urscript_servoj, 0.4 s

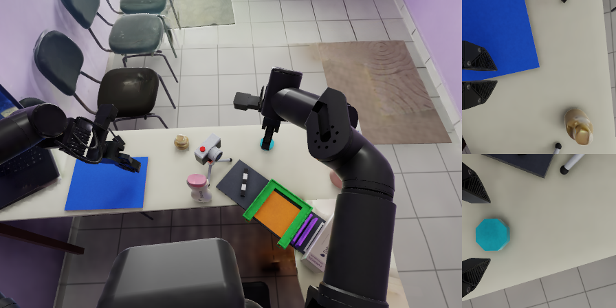R joints 73 -163 -40 -62 -67 37 47, 569 -222 53, 0 0 -100, 95 -31 0, 72. L joints -111 48 -128 -84 135 54 13, 463 233 73, 5 -29 -95, -22 -94 28, 13. Camera 81 -72 919, 45 -2 -89, -4 -100 0
servoj([1.2689, -2.8384, -0.6958, -1.0845, -1.1738, 0.6387, 0.8251]) # right
rq_move(78) # right
servoj([-1.9350, 0.8457, -2.2345, -1.4650, 2.3620, 0.9397, 0.2264]) # left
rq_move(223) # left

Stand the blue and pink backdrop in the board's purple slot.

rq_move(76) # right
servoj([-1.9405, 0.7725, -2.3139, -1.2310, 2.3975, 0.8140, 0.4104]) # left
rq_move(221) # left
